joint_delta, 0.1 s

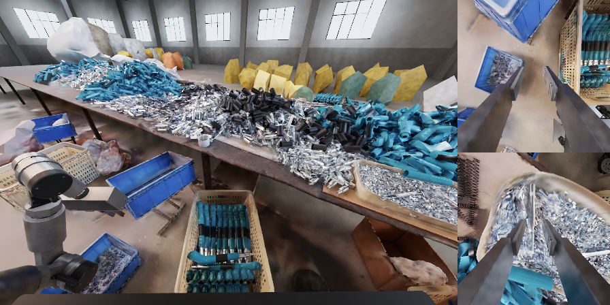R joints 5 12 31 -82 -94 -126 4, 394 -699 89, -1 1 -100, 1 100 1, 24. L joints -121 -83 108 -135 -19 145 -32, 474 394 -54, 28 0 -96, 0 -100 0, 28. Torso joints 156. Base. Camera 137 0 441, 83 -1 -56, -1 -100 1

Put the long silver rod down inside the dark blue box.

R474495520494498505499501 B500500500
